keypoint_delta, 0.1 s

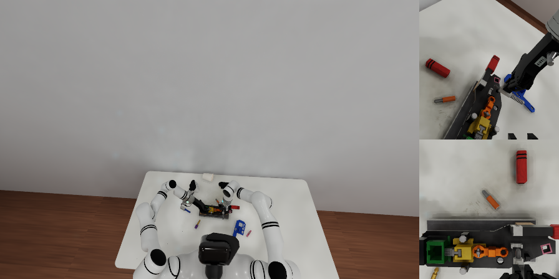R 97 1219 406, -6 100 -2, 99 6 -11, 7. L -25 1176 396, 62 76 -19, 24 -41 -88, 20. Camera 1338, 0 75 66, 100 0 0

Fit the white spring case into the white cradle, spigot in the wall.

R494497506518501505504499506 L500500500499502504501498496
